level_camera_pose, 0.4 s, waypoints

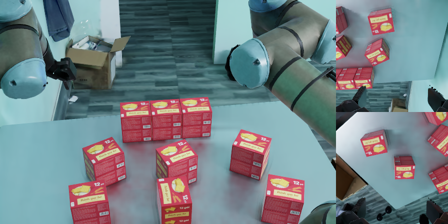R 254 624 909, 21 90 39, -88 0 48, 86. L -285 615 869, -2 89 45, -100 0 -5, 88. Camera 1137, 0 62 78, 100 0 0
R564656477521590539412500548086 L429654467498589545400500495088

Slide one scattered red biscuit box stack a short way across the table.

R547672476532595508477500597074
